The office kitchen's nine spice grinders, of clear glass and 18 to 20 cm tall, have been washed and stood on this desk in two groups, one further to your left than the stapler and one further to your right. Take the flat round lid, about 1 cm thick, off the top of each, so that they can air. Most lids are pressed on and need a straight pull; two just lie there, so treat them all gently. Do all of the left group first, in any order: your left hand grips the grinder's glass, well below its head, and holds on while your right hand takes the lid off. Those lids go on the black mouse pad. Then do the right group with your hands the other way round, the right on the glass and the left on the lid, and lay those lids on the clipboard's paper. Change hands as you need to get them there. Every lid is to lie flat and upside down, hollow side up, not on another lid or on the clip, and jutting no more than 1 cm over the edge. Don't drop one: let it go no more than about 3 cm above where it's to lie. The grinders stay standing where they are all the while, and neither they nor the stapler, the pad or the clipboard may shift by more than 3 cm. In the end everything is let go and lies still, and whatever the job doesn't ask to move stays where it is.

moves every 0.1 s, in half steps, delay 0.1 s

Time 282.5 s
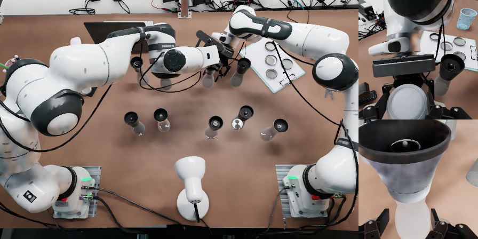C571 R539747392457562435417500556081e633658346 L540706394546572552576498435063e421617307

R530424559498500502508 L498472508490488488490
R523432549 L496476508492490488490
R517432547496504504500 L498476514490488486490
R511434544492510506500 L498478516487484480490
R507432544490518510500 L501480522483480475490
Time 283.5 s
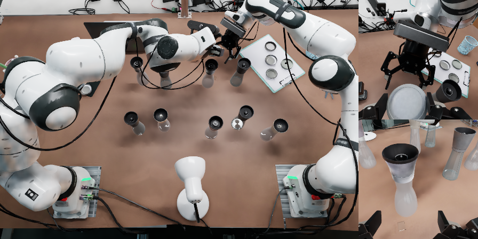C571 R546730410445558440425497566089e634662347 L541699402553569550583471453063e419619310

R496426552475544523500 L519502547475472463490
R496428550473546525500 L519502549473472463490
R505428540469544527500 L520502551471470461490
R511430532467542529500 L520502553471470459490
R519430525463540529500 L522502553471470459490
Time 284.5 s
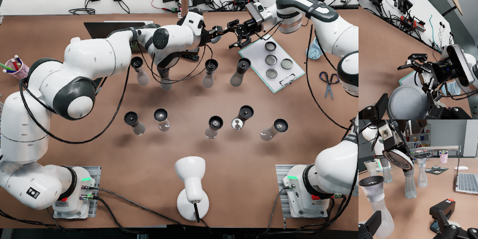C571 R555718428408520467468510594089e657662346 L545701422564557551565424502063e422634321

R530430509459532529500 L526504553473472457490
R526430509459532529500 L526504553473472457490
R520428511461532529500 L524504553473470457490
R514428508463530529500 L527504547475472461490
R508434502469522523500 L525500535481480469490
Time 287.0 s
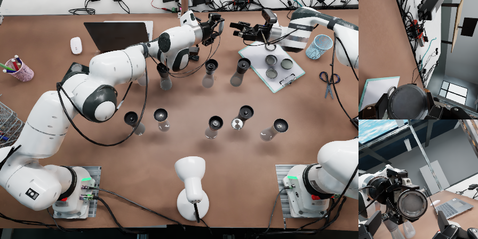C571 R559703434402483505497544590089e678661339 L551704437569542558517412544063e429656325

R498502504
R498502504
R498502504
R498502504
R498502504
R498502504
R482500503
R466496505
R448492506
R434488508
R436486510
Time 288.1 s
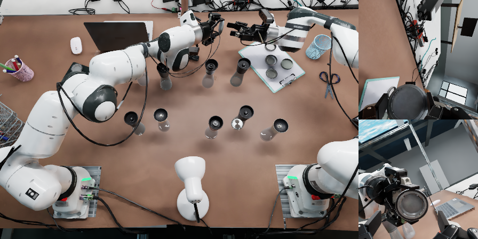C571 R554703434401484505497544590089e676660340 L551704437569542558517412544063e429656325

R444486510
R464490511
R482492509
R496494510
R504494510
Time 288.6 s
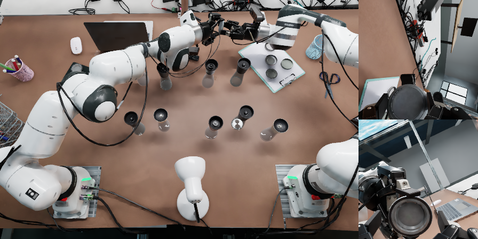C571 R544702434401485504497543590089e670660342 L551704437569542558517412544063e429656325

R504494508
R504496508
R502496506498502504460
R502496506498500504460
R502496504498500504460
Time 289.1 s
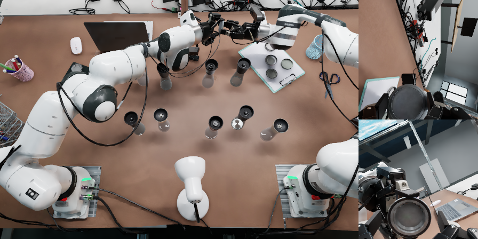C571 R544702435401485505498543590080e670660342 L551704437569542558517412544063e429656325

R502496504498500502460
R502496502498500502460
R502496502498500502460
R502496502500500502460
R502496502
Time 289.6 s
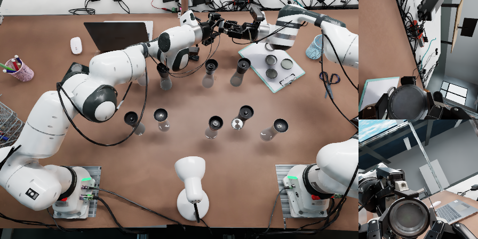C571 R544702435401484505497544590064e670661342 L551704437569542558517412544063e429656325

R502496502
R504496500
R504496500
R504496500 L502500496500500500526
R504498500 L502500496500500500526
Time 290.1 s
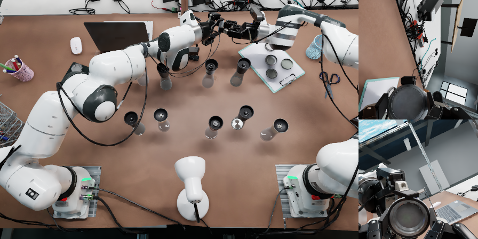C571 R544701435402483505497544590064e670662342 L551704437569542559517412544063e429656325

L502502496500500500526
L502502496500500502520
R500506492 L498502500500500502508
R496508490 L494502504
R494506488 L492500506
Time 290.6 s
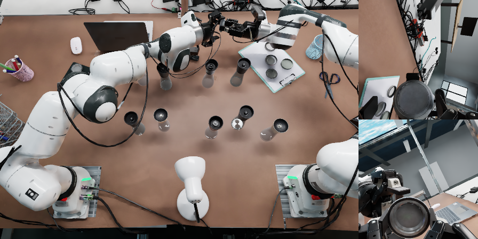C571 R545700437402482506498544590064e671662342 L552704436569542558517412543089e430656325

R494506488 L494500504
R494504488 L496498504
R496504490 L496498502
R498504492
R498502494
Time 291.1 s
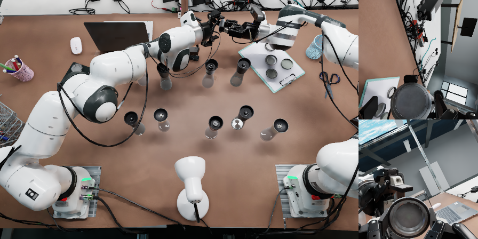C571 R544701436402482506497544590064e671662342 L551704437569542559517412543089e429656325

R516504496 L486494492
R530506497 L479488481
R560512496498500494490 L463480465
R586514495496500490490 L451472454
R576512492498500490490 L457478457
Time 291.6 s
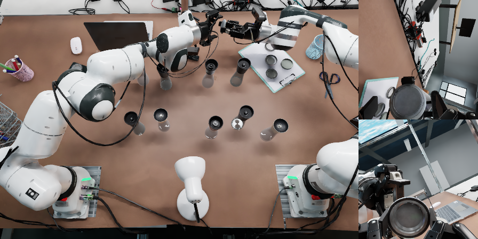C571 R548702436402483505497544590064e672662342 L548702436569541559517411542089e428651325

R582516491495500478490 L461480457496502506500
R582522491493500466490 L467482457496502508500
R564520490493500466490 L477486463496502506500
R566524494493500456490 L481488469496500508500
R566532496492502448490 L485492474498500508500
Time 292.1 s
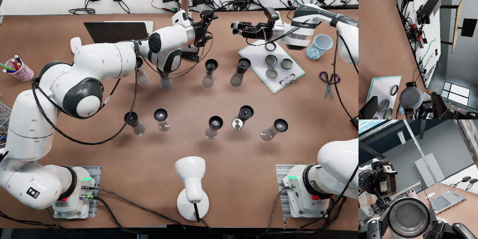C571 R564706436400495506503547588064e678654337 L542697430568544558520412544089e423638323

R568540500490504442490 L489494480498502510500
R570542502490506438490 L497494480498502512500
R566542504490506438490 L503494482498502514500
R562544506490506436490 L507492482498502514500
R556544508490506436490 L511492482498502514500
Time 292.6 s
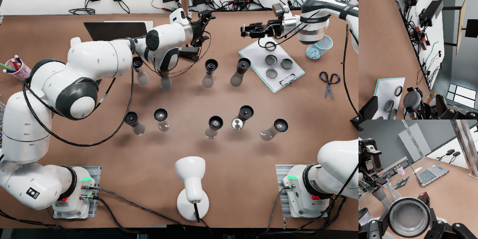C571 R576714436404528506520550584064e675640334 L539696429565549558525414544089e422633320

R552542510490508436490 L511494482498502514500
R550538510492508438490 L510496484500502512500
R552534510494510438490 L510496486500502512500
R552532508494510440490 L510496486498502512500
R554530508496510440490 L510496486498502512500
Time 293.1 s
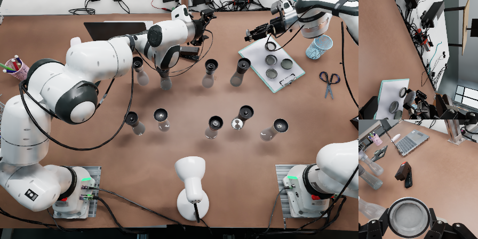C571 R583723436419558504538547580064e666630332 L539695428562553558531416545089e423630317

R554526506496510442490 L510494486498502512500
R554522506498510442490 L512494488498502512500
R554516504498512442490 L512494488498502512500
R552512504498512442490 L514494488498502512500
R552510502500512444490 L516494488500502512500
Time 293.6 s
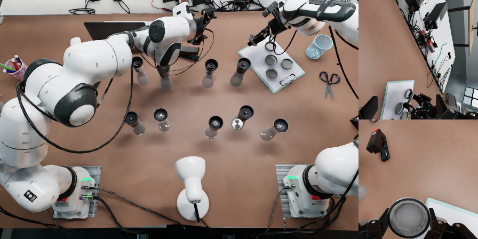C571 R592732435445584502556535575064e654624331 L538694427558558556537419545089e424628315

R550508502500510444490 L518492491500502512500
R550516500500510446490 L520492491500502512500
R548524497500510446490 L520490491500504514500
R542540499500508450490 L520490493500504514500
R534546501499506456490 L520492493500502512500
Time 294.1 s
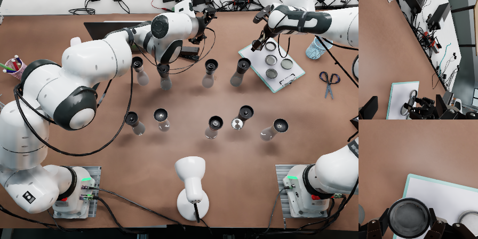C571 R602742433482598501570512570063e642622330 L537693426554564555544423546089e425626312

R522534505499504470490 L520494495502502510500
R514536510501504478490 L520498497502502508500
R509534518500504486490 L520500497502502508500
R507530524502502488490 L518500497502502506500
R503524528502502490490 L520498497502502506500
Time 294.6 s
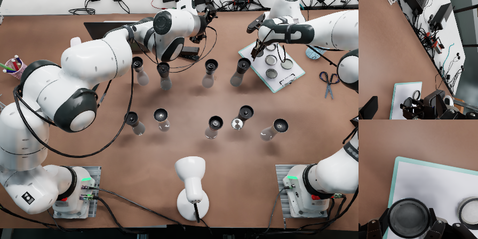C571 R605751430497600498573504569063e636625332 L537692425552566555547425547089e426625311

R499512530504502492490 L518500497502502504500
R495508532504500494490 L514502500
R495504532506500496490 L510504504502502504500
R495504532506500498490 L506506506
R497506532506500498490 L508504506
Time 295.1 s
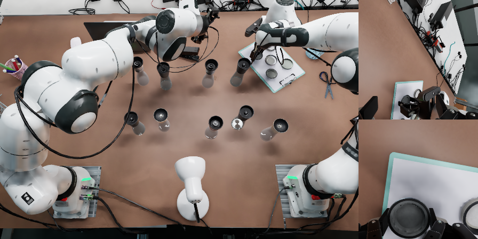C571 R606756430499600497573503568063e635627334 L539691424551567554548426546089e426625310

R495506532506500498490 L508504506
R495506534508500498490 L508506504
R495500534508500498490 L506506504
R495494534508500498490 L504504502
R495490534508500498490
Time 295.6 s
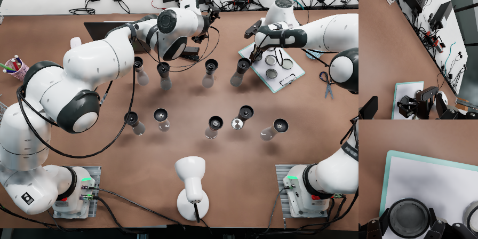C571 R606759429499600496573503568063e635629335 L540692425550567554549426546089e427626311

R493488534508500498490
R493488534508500498490 L500496498
R493490528506500498490 L500496498
R495496518
R498500510
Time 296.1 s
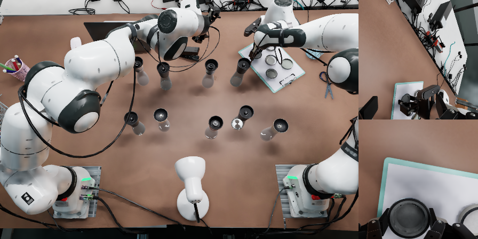C571 R605757433500600499573501568063e634629335 L540692425550567554549426546089e427627311

R502502502
hold
hold
hold
hold
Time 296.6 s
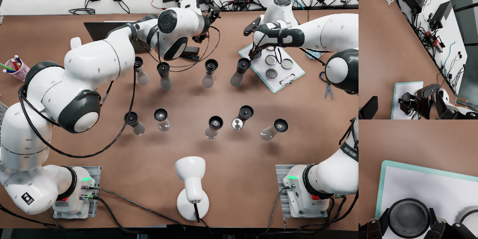C571 R605758434500600500573500568063e634630336 L540692425550567554549426546089e427627311

hold
R500502498
R500506496
R502508496
R502510496
R502508496500500500514
R502506496500500500512
R502504496500500500512
R502502496500500500508
R502502496
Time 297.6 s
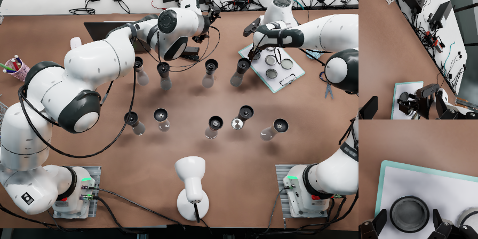C571 R605758434500600500573500568076e634631336 L540692425550567554549426546089e427627311

R502504496
R502504496
R502502496
R502502496
hold
hold
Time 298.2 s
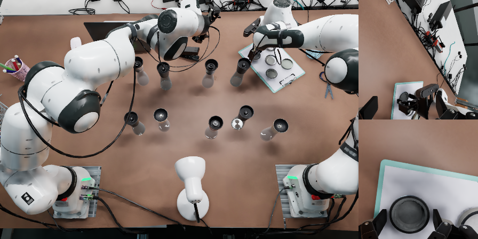C571 R605759434500600500573500568076e634630336 L540691425551567554549426546089e427627311

R500486498
R500474498
R500448498
R500422498
R500390496
R502370488
R500356484496500500514
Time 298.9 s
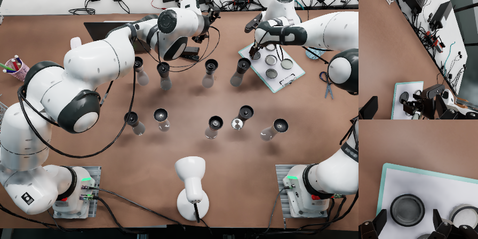C571 R606748436501600502573498568076e634626333 L540692425550567554549426546089e427627311

R497352480494500502514
R495362480494500504513
R493376480494500504500
R490402484494500506500
R488424486494500506500
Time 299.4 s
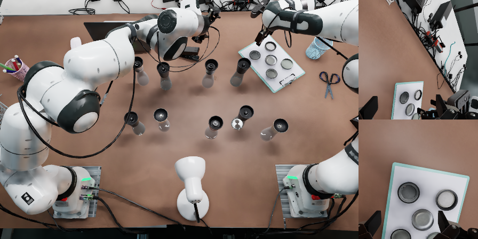C571 R607725435503600503573496568089e635617326 L540691425550567554549426546089e427626311

R486454486494500508500
R486474488494500508500
R486484486492500508500
R486486486492500508500
R484486488492500508500
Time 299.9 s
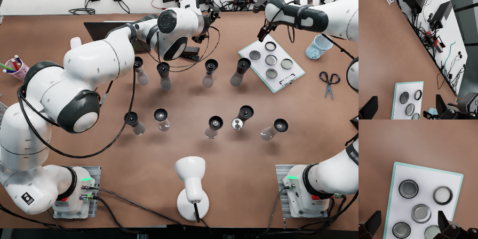C571 R607721435504600503573496568089e635615324 L540691425550567554549426546089e427626311

R484486490494500508500
R486486492496500508500
R490490496496498506500
R496494496
hold
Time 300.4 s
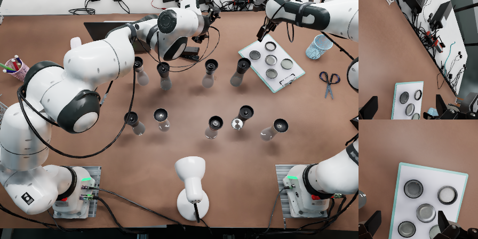C571 R605719434500600500574500568089e635615324 L540691425550567554549426546089e427626311

hold
hold
hold
hold
hold
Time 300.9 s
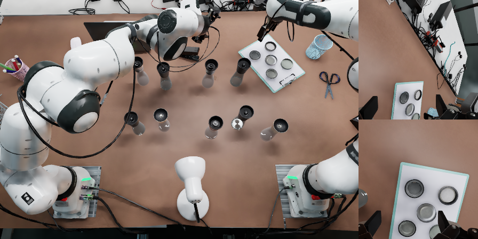C571 R605719433500600499573501568089e635615324 L540691425550567554549426546089e427626311

hold
hold
hold
hold
hold
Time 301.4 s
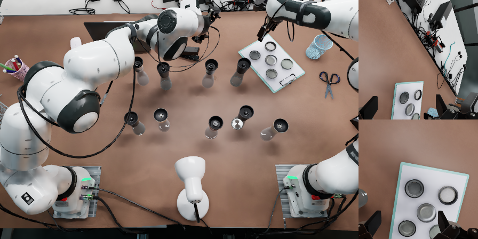C571 R605719433500600499573501568089e635615324 L540691425550567554549426546089e427626311

hold
hold
hold
hold
hold
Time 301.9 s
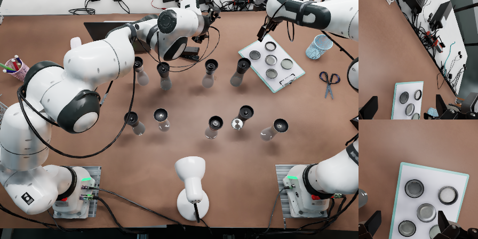C571 R605719433500600499573501568089e635615324 L540691425550567554549426546089e427626311

done
